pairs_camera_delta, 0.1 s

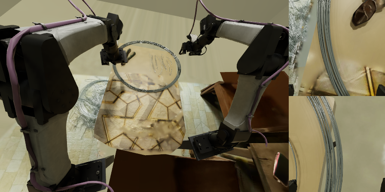R 290 -302 667, -25 4 97, 97 -2 25, 76. L -165 -192 541, -16 10 98, 97 -15 17, 75. Camera 504, 11 -47 -88

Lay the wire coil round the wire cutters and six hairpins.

R: position x=-9 y=+1 z=-16 rotation rx=+1.9 ry=-0.8 rz=-8.9 grip=+1 | L: position x=-14 y=-14 z=-3 rotation rx=+3.9 ry=-3.8 rz=-1.7 grip=+1
